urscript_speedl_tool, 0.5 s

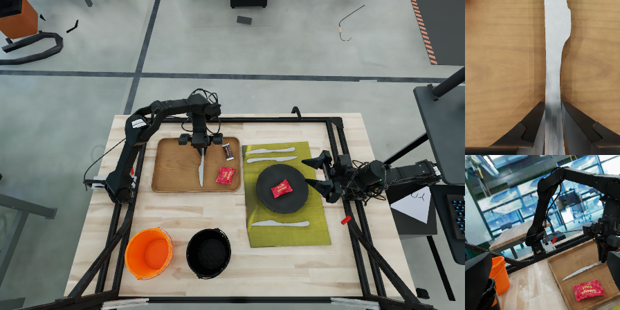R 228 682 271, -98 -14 16, 9 37 93, 80. L -150 897 446, 1 86 -52, -100 2 0, 11. Camera 919, -2 90 44, 100 2 0

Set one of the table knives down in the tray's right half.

speedl(in_tool([0.000, 0.000, 0.000, 0.00, 0.00, 0.00]), a=5) # right
rq_move(0) # right
speedl(in_tool([-0.002, 0.000, 0.015, 0.00, 0.00, 0.00]), a=5) # left
rq_move(255) # left
